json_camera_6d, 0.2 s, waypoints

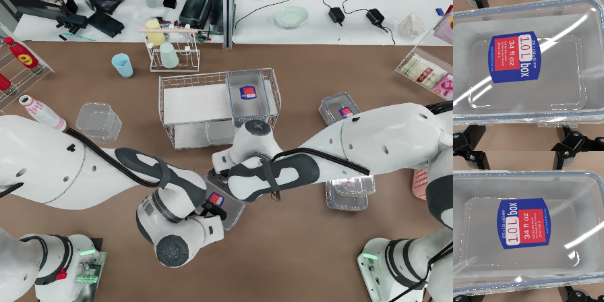R -2 142 900, -25 59 77, -84 -53 14, 88. L -77 242 854, 11 9 99, 84 53 -14, 88. Camera 909, 0 -40 -91
{"right": {"position": [-0.002, 0.142, 0.900], "rotation": [-0.487, 0.610, -0.625, -0.838, -0.529, 0.137], "gripper": 0.088}, "left": {"position": [-0.077, 0.242, 0.854], "rotation": [0.537, -0.844, 0.019, 0.837, 0.529, -0.141], "gripper": 0.088}}

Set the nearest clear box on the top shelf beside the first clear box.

{"right": {"position": [-0.007, 0.148, 0.899], "rotation": [-0.489, 0.612, -0.622, -0.837, -0.531, 0.136], "gripper": 0.088}, "left": {"position": [-0.071, 0.236, 0.859], "rotation": [0.538, -0.843, 0.022, 0.836, 0.529, -0.143], "gripper": 0.088}}
